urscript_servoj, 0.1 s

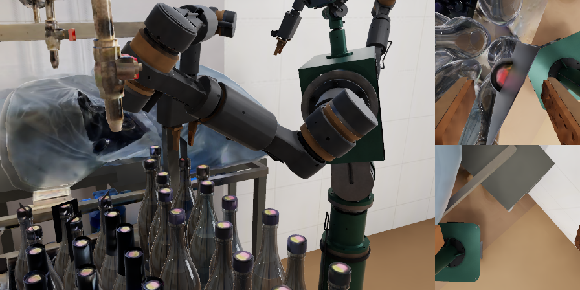R joints 107 43 100 99 -48 75 13, 327 -492 448, 37 3 -93, 2 -100 -2, 72. L joints -55 50 8 -123 -122 85 -56, 378 307 312, 14 -7 -99, -41 -91 1, 36. Base. Head 34 40. Camera -2 1135 606, 32 -89 -31, -94 -34 0
servoj([1.8674, 0.7586, 1.7482, 1.7309, -0.8380, 1.3056, 0.2284]) # right
rq_move(0) # right
servoj([-0.9611, 0.8665, 0.1428, -2.1439, -2.1232, 1.4798, -0.9754]) # left
rq_move(126) # left
set_base([0.000, 0.000, 0.0000])
set_head([0.5983, 0.6993])

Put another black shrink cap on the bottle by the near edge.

servoj([-0.9526, 0.8651, 0.1477, -2.1534, -2.1129, 1.4715, -0.9803]) # left
rq_move(146) # left
set_base([0.000, 0.000, -0.0004])
set_head([0.5964, 0.6990])
